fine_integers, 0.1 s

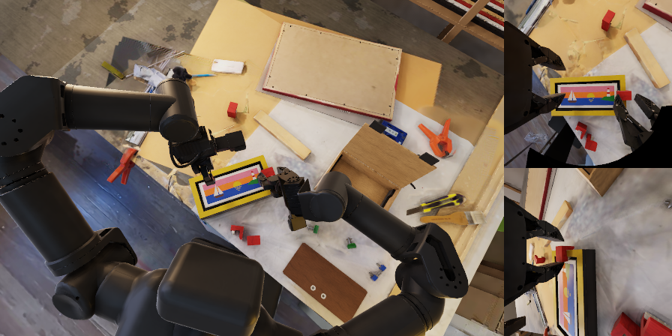R 410 -13 76, 39 35 -85, -64 77 3, 55. L 336 168 134, 1 -2 -100, -80 -61 0, 62. Camera 158 -38 957, 27 9 -96, 36 -93 1
40981,-1253,7617,-8816,24669,2866,5489,33551,16762,13372,28034,-13885,305,6225

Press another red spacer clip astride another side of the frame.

40966,-1261,7620,-8819,24668,2867,5674,33575,16752,13373,28037,-13876,302,5011
